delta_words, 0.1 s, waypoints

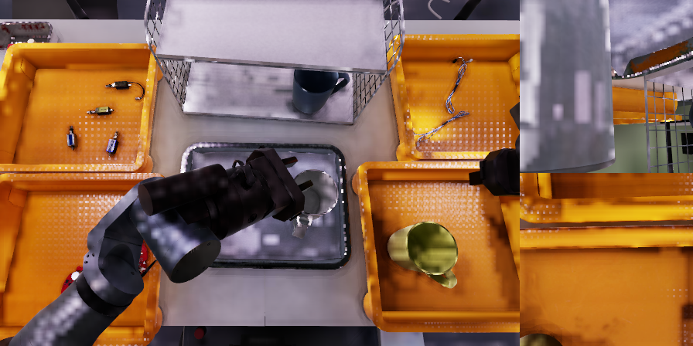R 378 446 121, -2 99 13, 100 2 -3, 45. L 69 480 141, 72 56 42, -50 0 86, 36. Camera 602, 0 96 28, 100 0 0

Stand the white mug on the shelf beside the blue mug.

L right 4 down 7 away 3 tipaway 0 open 1
